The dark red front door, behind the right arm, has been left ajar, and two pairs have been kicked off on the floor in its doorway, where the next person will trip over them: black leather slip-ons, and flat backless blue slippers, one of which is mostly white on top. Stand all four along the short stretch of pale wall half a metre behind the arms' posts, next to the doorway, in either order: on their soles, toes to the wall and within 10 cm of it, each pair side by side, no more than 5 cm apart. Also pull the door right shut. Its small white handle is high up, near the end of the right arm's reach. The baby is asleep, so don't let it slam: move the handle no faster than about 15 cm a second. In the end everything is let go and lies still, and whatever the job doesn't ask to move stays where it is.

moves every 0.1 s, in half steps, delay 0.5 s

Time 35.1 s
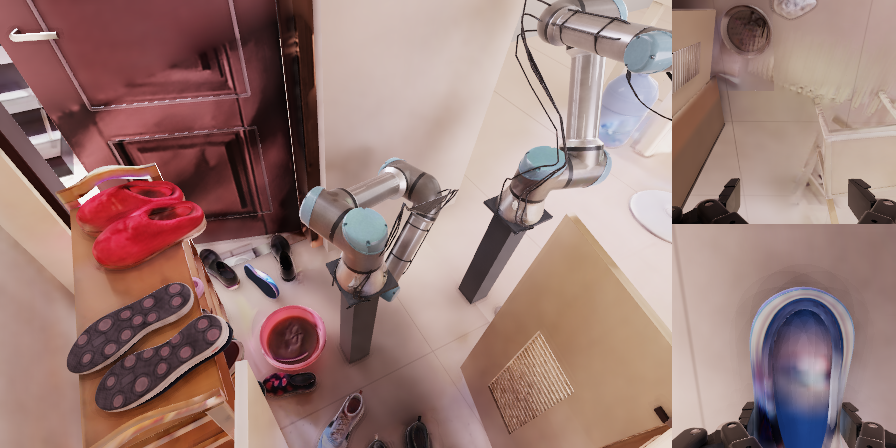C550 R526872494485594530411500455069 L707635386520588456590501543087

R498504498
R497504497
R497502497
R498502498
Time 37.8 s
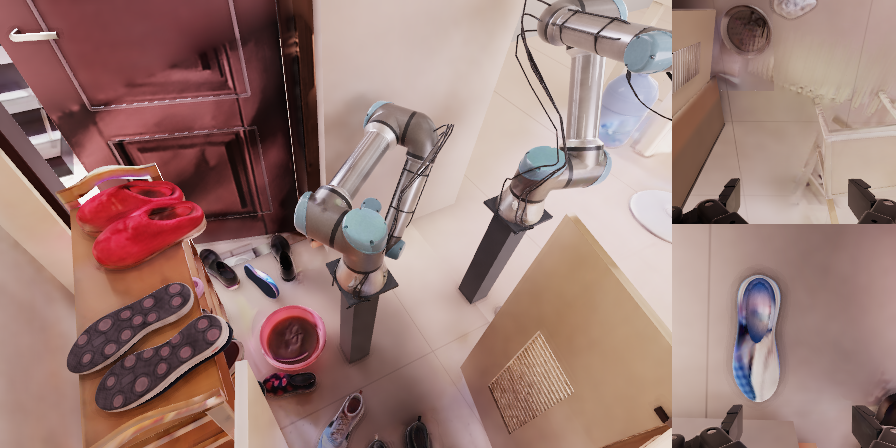C550 R511822493481598509416489447087 L707635386520588456590501543087

R292542468477482491500
R294568470480482489500
R295586473482482490500
R298598479481482492500
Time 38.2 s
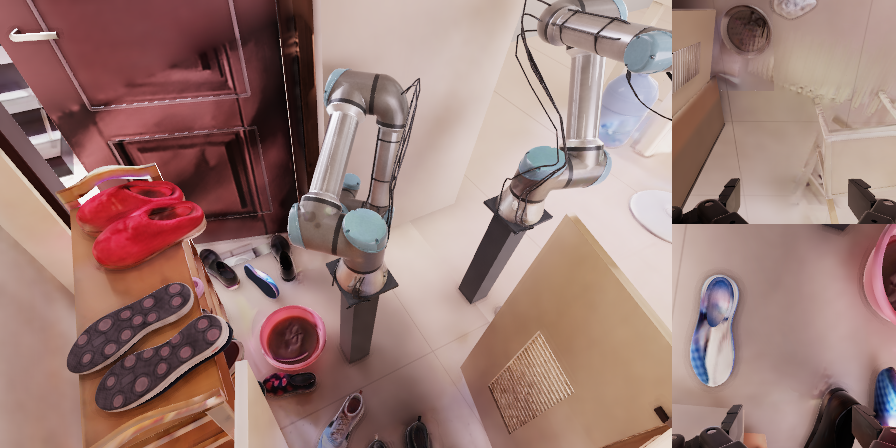C550 R489808491482598491421480442087 L707635386520588456590501543087

R300604488479484491500
R302610495479484493500
R307614500477484495500
R329618496479486495500
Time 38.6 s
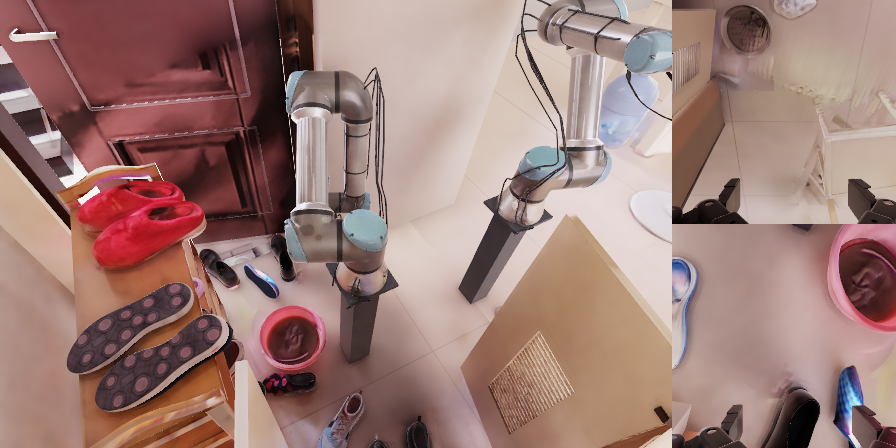C550 R464813488486597480425477438087 L707635386520588456590501543087

R348620493480488496500
R385614484486492497500
R417608477490494498500
R447580480494496499500
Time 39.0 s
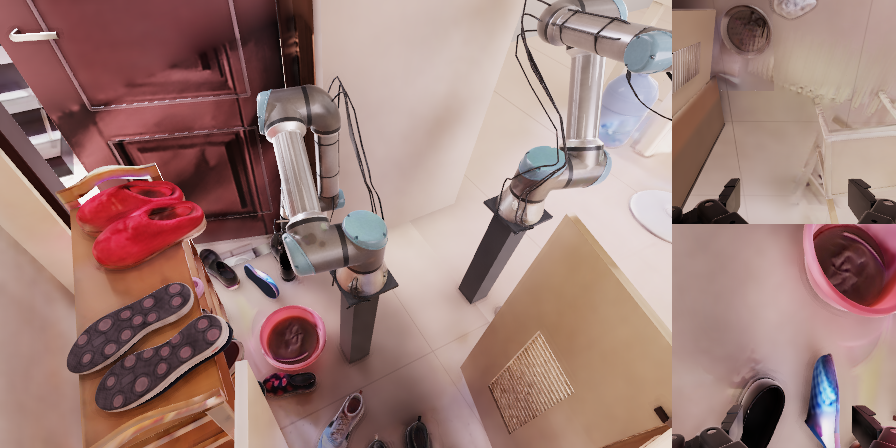C550 R441826487491595471429474435087 L707635386520588456590501543087

R471554485
R484532490
R493516494
R497508497
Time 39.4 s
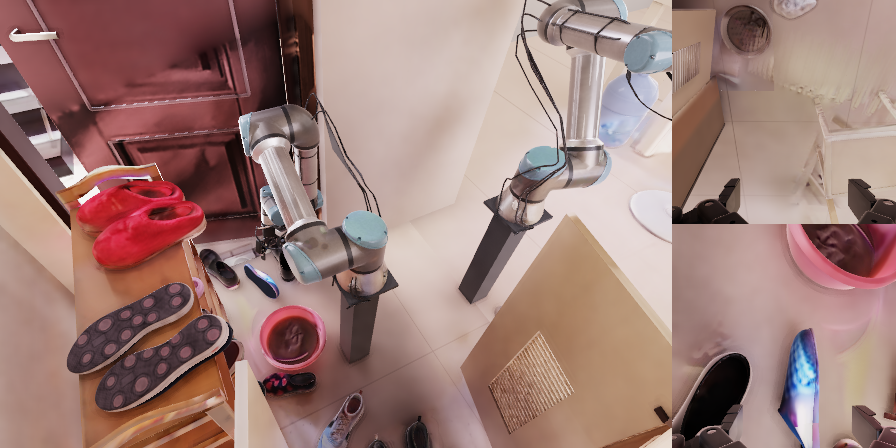C550 R424840486494593464432470433087 L707635386520588456590501543087

R498504498
hold
hold
hold
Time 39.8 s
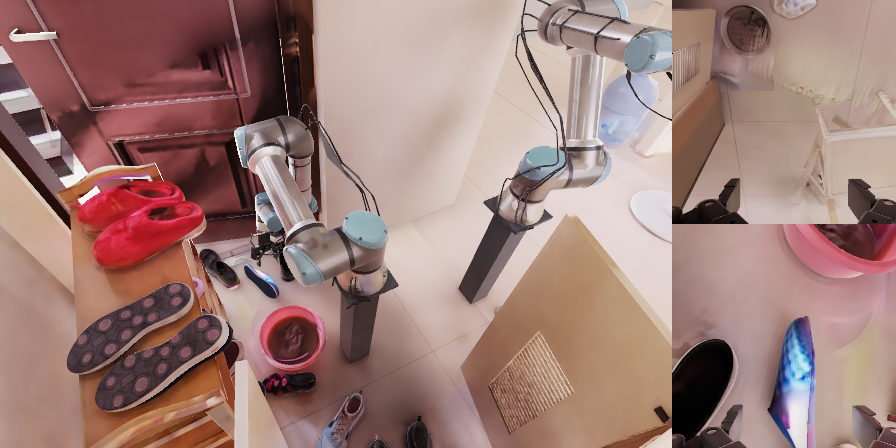C550 R420846485495593463432469433087 L707635386520588456590501543087

hold
hold
hold
hold
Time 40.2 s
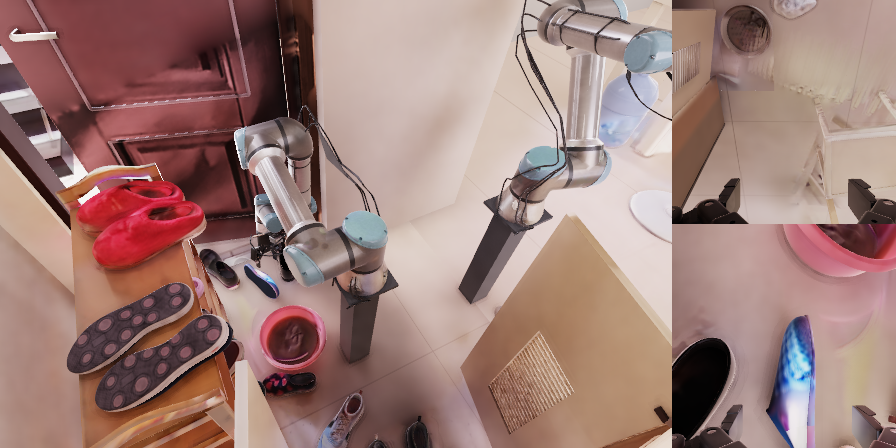C550 R420847484495593462432469433087 L707635386520588456590501543087

R499496504
R499498504
hold
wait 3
R506524483500500500487
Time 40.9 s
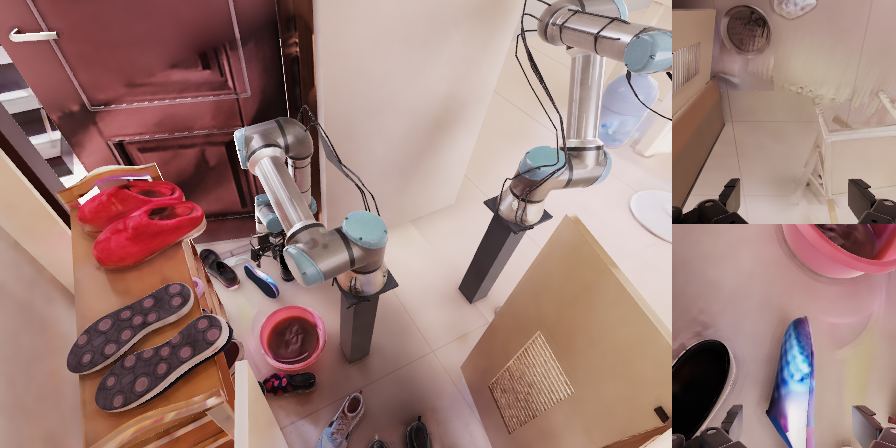C550 R420846484495593462432469433087 L707635386520588456590501543087

R512548464500500500487
R510576453500500500487
R506598444
R502602445
R499600451
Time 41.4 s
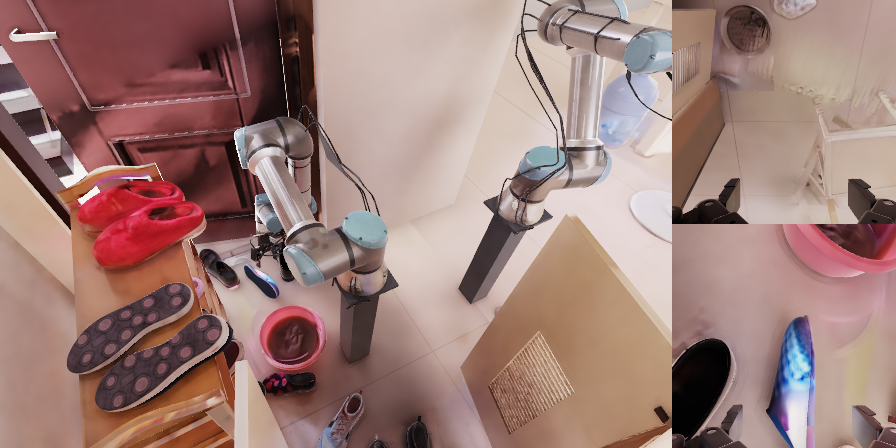C550 R420846484495593463432469433087 L707635386520588456590501543087

R497588456
R498576463
R498560471
R499548475
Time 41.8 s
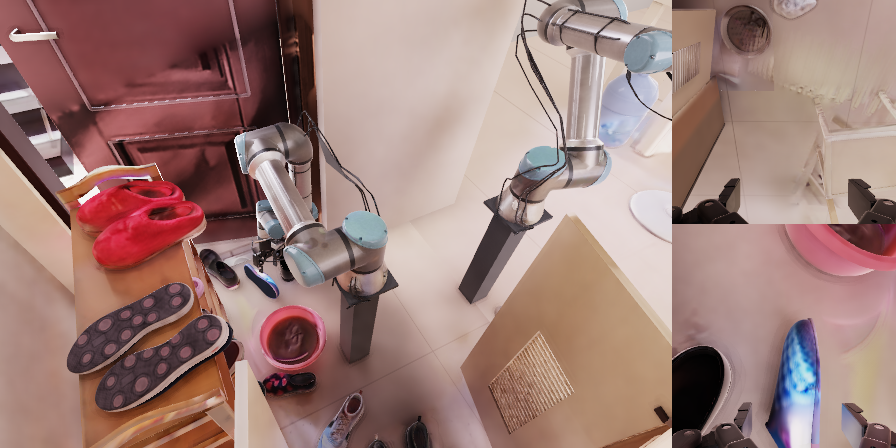C550 R421855480495593463432469433074 L707635386520588456590501543087

R498538481
R500532484
R499524485
R501518488
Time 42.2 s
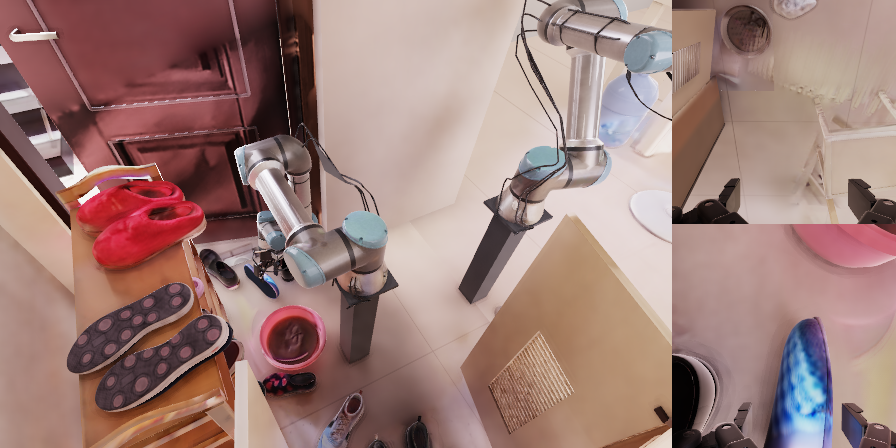C550 R421865475495593463432469433074 L707635386520588456590501543087

R500512490498500500460
R502508492498500500460
R501506494498500500460
R501504494
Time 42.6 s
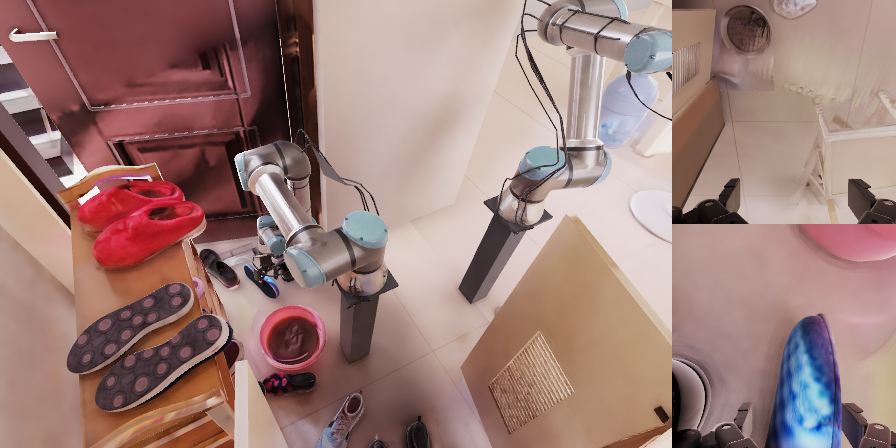C550 R420869473494593463432469433074 L707635386520588456590501543087

R501502494500500500460
R501502496500500500460
R501502494500500500460
R501502496500500500460
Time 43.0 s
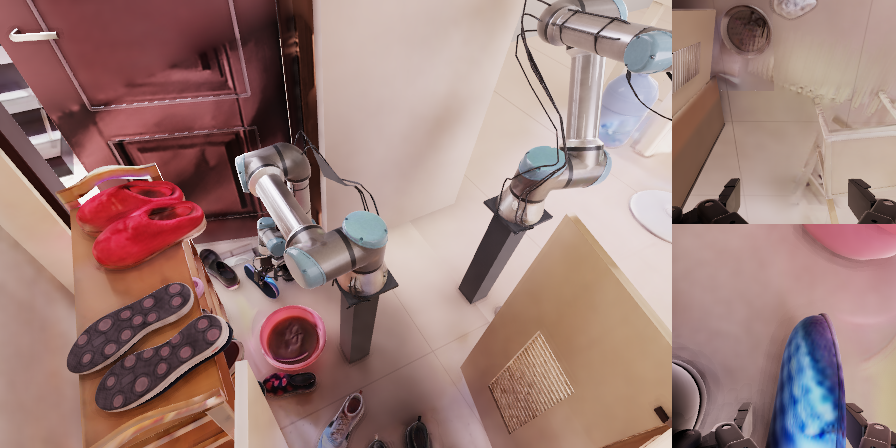C550 R420870473495593463432469433062 L707635386520588456590501543087

R501502496
R501502496
R501502496
R501502494
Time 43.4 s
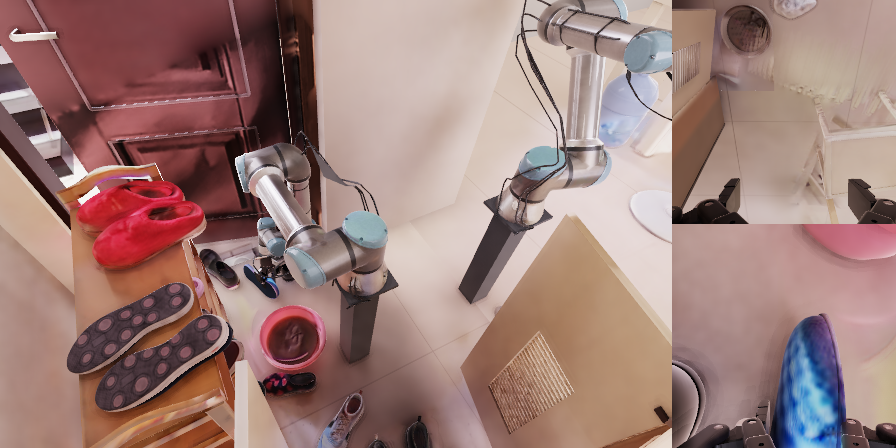C550 R420870473495593463432469433047 L707635386520588456590501543087

R501490496
R502480498
R503454505
R501426513
R501402521
R503386523
R502408519
R503434515
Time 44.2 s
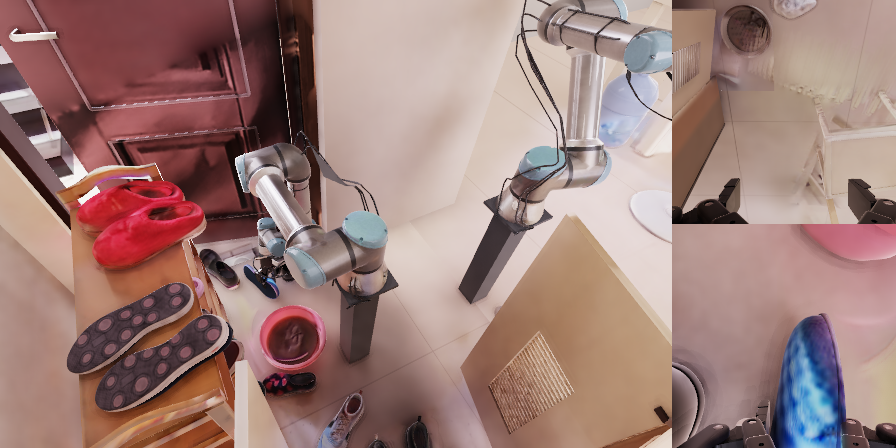C550 R421870472495593462432469433047 L707635386520588456590501543087

R502462509
R501480506
R501490504
R501494504
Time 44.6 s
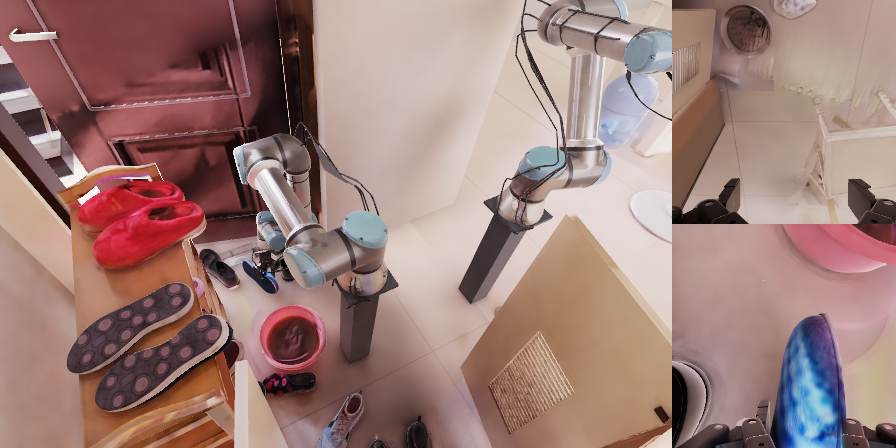C550 R421858475495593462432469433047 L707635386520588456590501543087

R502496502
hold
hold
hold
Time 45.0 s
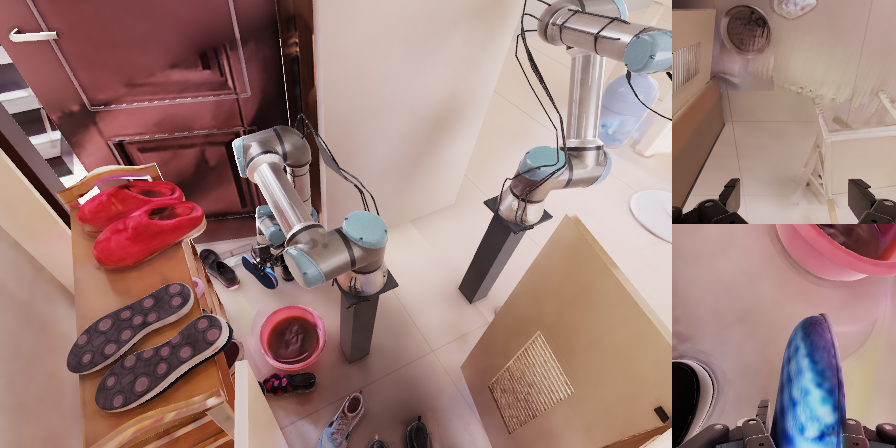C550 R421854475495593462432469433047 L707635386520588456590501543087

hold
hold
R505464505500498502490
R512428511501494504490
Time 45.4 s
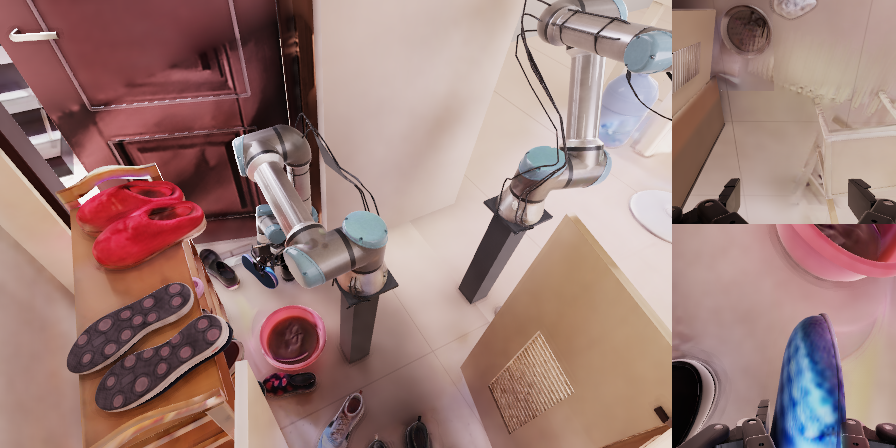C550 R421853476495593463432469433047 L707635386520588456590501543087

R534380514505480515490
R556346515506466526490
R584332509512448540490
R606326501517434551490
R621340498520424556490
R630352496524420559490
R633374501528418558490
R634390503528420558490
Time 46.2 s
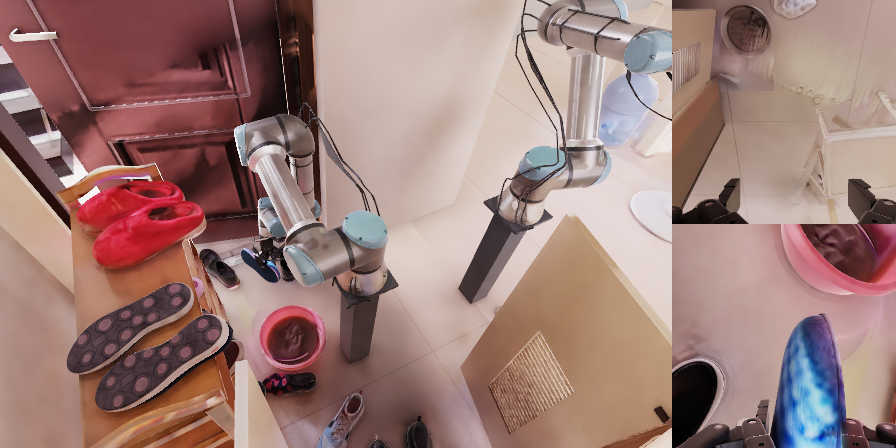C550 R426839478491593464441466427047 L707635386520588456590501543087

R635408510530422556490
R636422516531422554490
R638440523533424553490
R639452529535426553490
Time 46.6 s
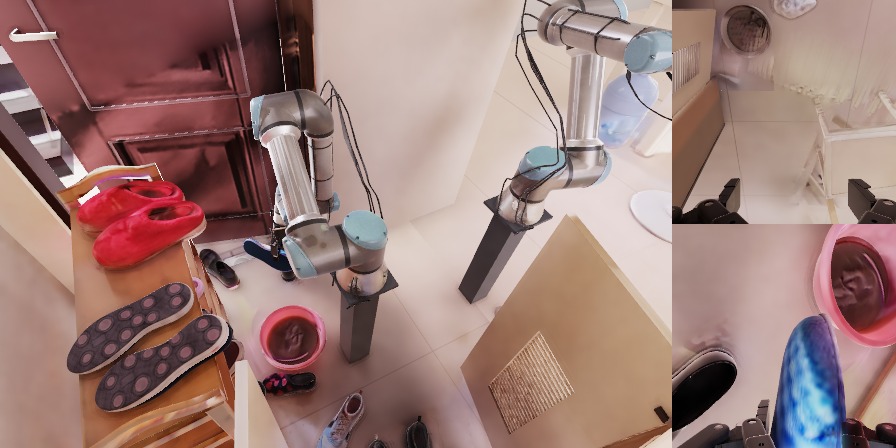C550 R440820478481592467476463410047 L707635386520588456590501543087

R640468533536428551490
R639478537538428551490
R638492541540428552490
R639504546542428552490
